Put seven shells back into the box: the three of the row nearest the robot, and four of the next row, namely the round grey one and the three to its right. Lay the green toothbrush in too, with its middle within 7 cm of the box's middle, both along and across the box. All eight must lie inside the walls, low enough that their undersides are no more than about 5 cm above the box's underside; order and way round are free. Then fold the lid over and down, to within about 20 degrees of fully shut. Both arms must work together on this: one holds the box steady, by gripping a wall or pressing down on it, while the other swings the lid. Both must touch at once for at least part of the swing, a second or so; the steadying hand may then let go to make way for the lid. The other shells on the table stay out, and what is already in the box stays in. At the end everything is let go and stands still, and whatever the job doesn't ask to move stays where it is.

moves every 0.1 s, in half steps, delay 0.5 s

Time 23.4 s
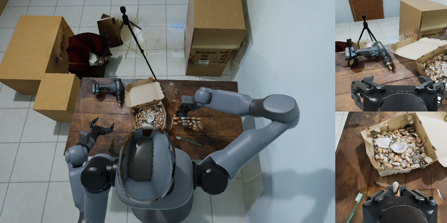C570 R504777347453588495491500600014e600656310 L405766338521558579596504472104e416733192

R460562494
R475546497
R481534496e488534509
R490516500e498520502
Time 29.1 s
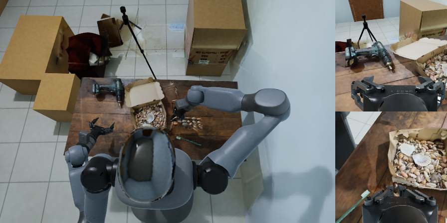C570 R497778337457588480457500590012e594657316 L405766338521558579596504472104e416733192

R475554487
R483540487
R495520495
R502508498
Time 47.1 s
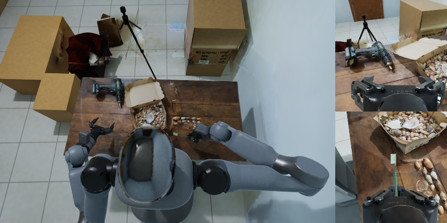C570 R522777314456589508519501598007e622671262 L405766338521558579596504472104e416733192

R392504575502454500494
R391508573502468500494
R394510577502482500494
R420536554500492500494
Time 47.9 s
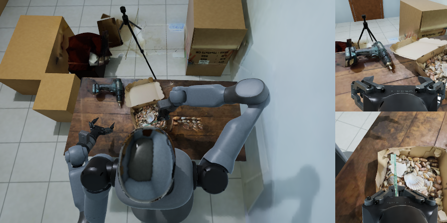C570 R476777339460590481459500591007e579658327 L405766338521558579596504472104e416733192

R504538501e502540502
R500516502
R500504502
hold
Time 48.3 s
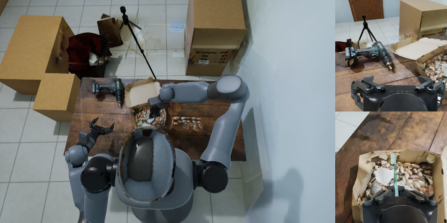C570 R468790344459589482458499591007e568666334 L405766338521558579596504472104e416733192

hold
hold
R500498502502500500540 L500500500500500500460
R500496502502500500540 L500500500500500500460
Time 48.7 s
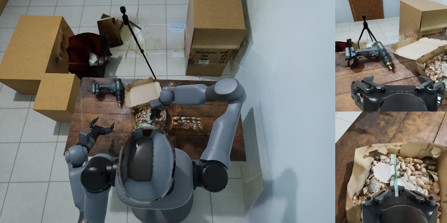C570 R468795344460590481458500591007e568671335 L405766338521558579596504472104e416733192

R518462506500500500540 L500500500500500500460e469474488
R534428517500500500531 L500500500500500500461e460466484
R541416536497508503518 L501504496498502500473
R542420540489516505508 L502502498500500500486
R542444552481530508500 Le474474491
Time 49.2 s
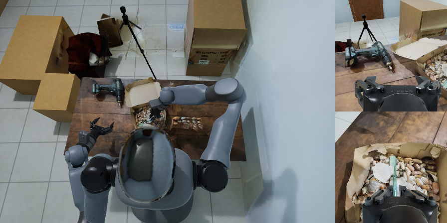C570 R468795344460590482458499591034e570669334 L405766338521558579596504472075e415732191

R537464564476542511500e552522474 Le463468490
R537486566472544510500e543538480 L502504498
R533494568472544512500
R534496570474544512500 Le474480495
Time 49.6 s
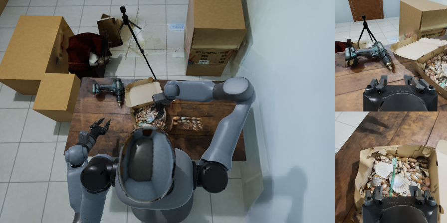C570 R476780349457588480463504593063e577664330 L405766338521558579596504472037e410728190

R538498570474544510500 Le468472495
R534498570472544510500 L537520490492486493500
R534498570472544512500 L573534486489470488500
R536498572474544512500 L610534486490462482500e594512479
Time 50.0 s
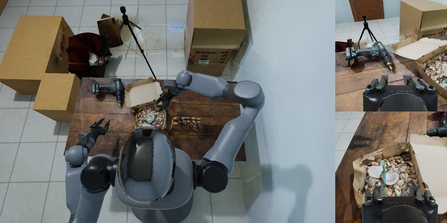C570 R482774360445581478488518598063e585667326 L405766338521558579596504472037e407724188

R538498570472544510500 L620536486489458480500e603510484
R533500568472544510500 L621538482489460480500
R532504571474544512500 L610536488492462481500
R511526559477538509500e480518513 L587542503492470483500e531532522
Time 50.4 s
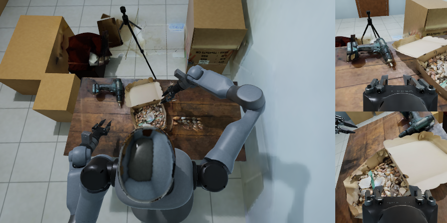C570 R488773375430570483519541589063e589675324 L410771336513561578599500484037e412723186

R492546547479532509500e464520522 L565552516493478487500e496552538
R474558520488514503500 L537548529496490493500
R471558506 L520544535
R471542500 L503532530e463538537
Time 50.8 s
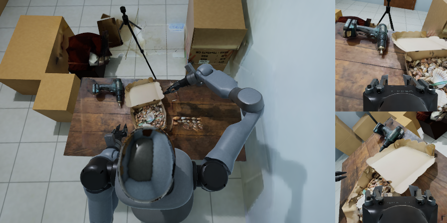C570 R494772389421561493540560569063e589681324 L431780332496567575598488516037e431727185

R478530501e467498519 L499526523e446530532
R490514502e477488515 L499512513
R500506500 L501504504
R503498503
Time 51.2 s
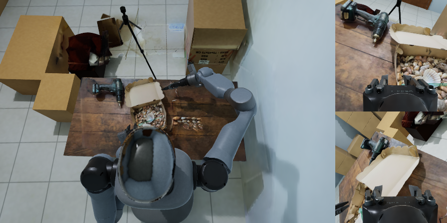C570 R491781395418557499547567557063e584685326 L440788337493569572595482526037e433734190

hold
hold
hold
R480512500 L502502500500500500463
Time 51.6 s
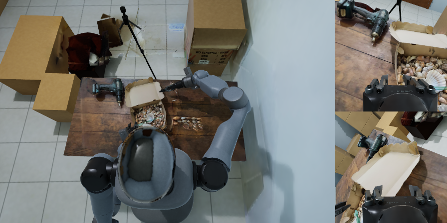C570 R487786395418558499547568557063e579687329 L440792340493569572595482526037e428739196

R459526499 L502502500500500500463
R453532490 L500500500500500502476e455504510
R463526488e470502513 L498500500500500502495e442504515
R476514493e476492511
R489512494
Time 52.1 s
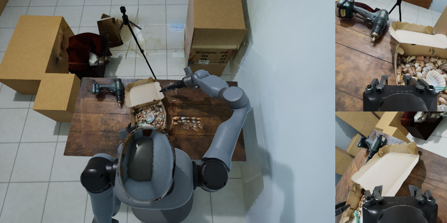C570 R486787396418558500547567557063e577688330 L440792340493569572595482526025e426739196

R494498501502498500500 Le454502514
R497490503504496499500 Le439502520
R497480503512492499500
R497474503518488500500e495468505
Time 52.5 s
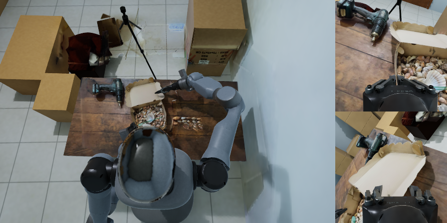C570 R478792394418557499547568557063e573689332 L440792340493569572595483526005e419740198

R498470498518486500500e497464505 Le457500518
R499470496518486500500 Le444500525
R498468492519486502500
R504472489518486500500
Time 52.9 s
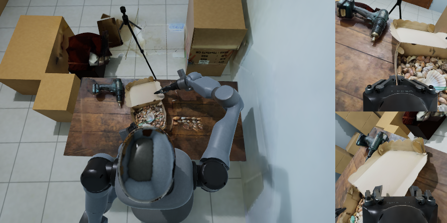C570 R477791394418558499546566560064e571688332 L440792340493569572595483526005e413740200

R503472487518486500500 Le472498514
R503470485518486500500 Le467498517
R506472480518486500500
R508472480518486500500
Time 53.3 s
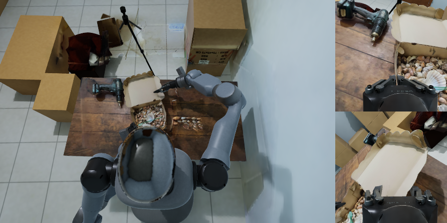C570 R477784395418557500538555574064e572681333 L440792340493569572595483526005e405740203

R509474477518488500500
R509474476518488500500 Le480498511
R510478469516486500500 Le476498513
R510480469516486500500
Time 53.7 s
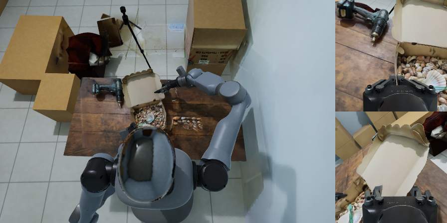C570 R478778392418557500530544585064e575675332 L440792340493569572595483526005e402740205

R510482469516488500500
R510484469516488500500
R509490477515490501500
R509494486512492499500 Le484498510
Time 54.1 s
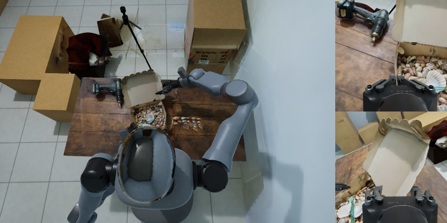C570 R480772388418557500521531593064e580670329 L440792340493569572595483526005e400740206

R507498492506494499500 Le484498510
R503498497
hold
hold
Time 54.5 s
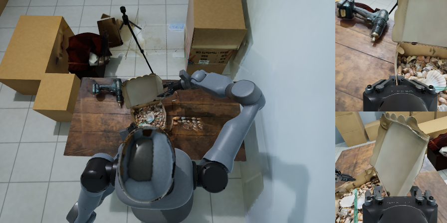C570 R481769383418557500513520597064e583666327 L440792340493569572595483526005e398740207

hold
R505500495506496501500 L502498500500500500536
R508496492511492502500 L502496500500500500536
R513496487516490500500 L498458498500508500528
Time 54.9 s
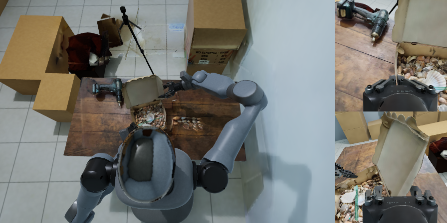C570 R482768382418557499511517598064e584665326 L440792340493569572595483526005e397739208

R517496484520486500500 L494422499500516500510
R518500478525482501500 L453422492502532500500e371392500
R516502478529480500500 L420444479503544497500e324300492
R513506475529480500500 L407462475503540503500
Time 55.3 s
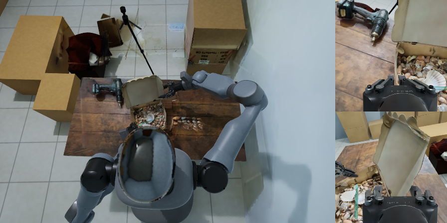C570 R483768381418557499508513599064e585664325 L440792340493569572595483526030e394737208

R509506476529480502500 L423480474499534504500
R507510476527480502500 L438492479499524504500
R505512476525482501500e522516487 L449498484499516504500
R506516470527482500500e531522481 L474500491498508502500
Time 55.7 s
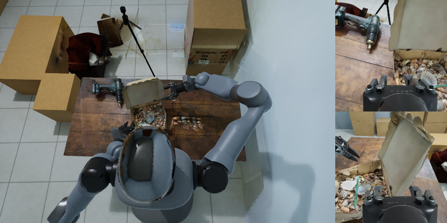C570 R487768378418557499495494600064e588663323 L432779338511569572598481504040e379721207

R504518464527482502500 L485502497
R504520462525480503500 Le492490508
R505522466525480503500 Le492488508
R506528470525482501500e528536479
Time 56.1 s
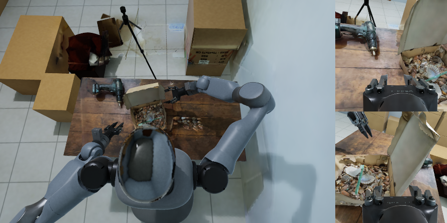C570 R489770373418558499479473594064e590663321 L421776334524569568597482484040e366695204

R506530470525482501500e530542477
R502526479525484503500
R500526484525484503500
R500526490517488502500
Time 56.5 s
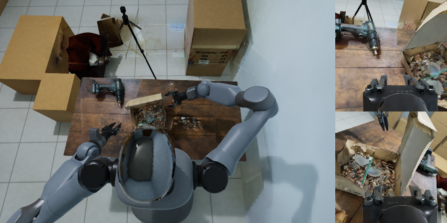C570 R490774367418557499466453582064e595667318 L420776334524569568597483483040e366691204

R499528494511492502500
R498524500506496501500
R496520501e498524500
R503514505e502518498 Le493494508
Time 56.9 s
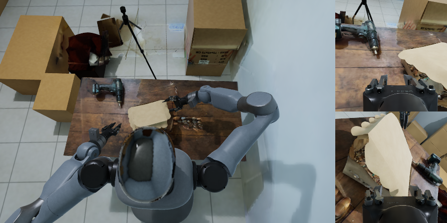C570 R491780362418558499456439565064e598672316 L420776334524569568597483483040e365691204

R511508506 Le493492508
R518504508
R520504508
R534492515
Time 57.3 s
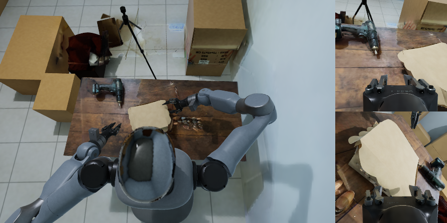C570 R491785361418558499454435561064e598676316 L420776334524569568597483483040e365691204

R547480520
R556456539
R556442551
R547442553
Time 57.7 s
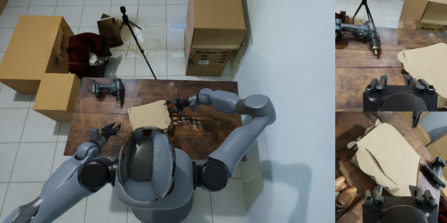C570 R494786362418557499454435561064e599678315 L420776334524569568597483483040e364690205

R535450546e551604425
R521464530e530604440
R518472525499504506500
R509484514
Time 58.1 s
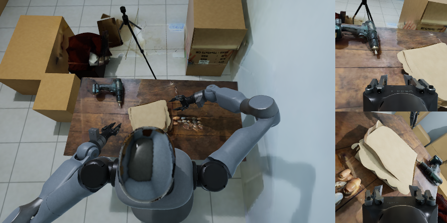C570 R504779368418558498453436561064e603679310 L420776334524569568597483483040e364690205

R501496504
Re501490504
Re501488504
Re501488504
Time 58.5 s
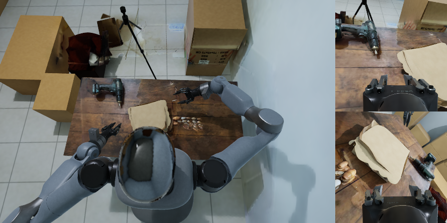C570 R510771375418558498453436561064e609691301 L420776334524569568597483483040e364690205

Re501488504
Re501488504
Re501488504
Re501486504
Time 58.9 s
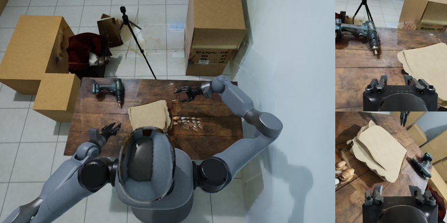C570 R510771375418557499454435561064e610696299 L420776334524569568597483483040e364690205

Re501486504
Re501486504
Re501486504
Re501486504
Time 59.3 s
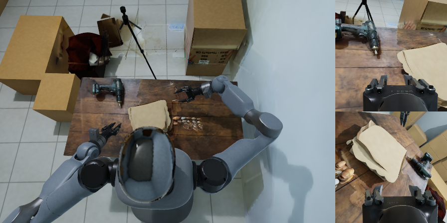C570 R510771375418557499455435561064e610696299 L420776334524569568597483483040e364690205

Re501486504
Re501486504
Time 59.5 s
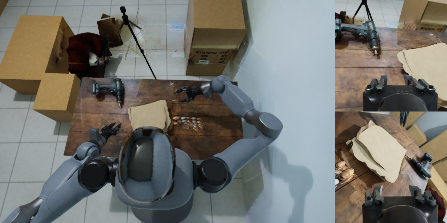C570 R510771375418557499455435561064e610696299 L420776334524569568597483483040e364690205

done
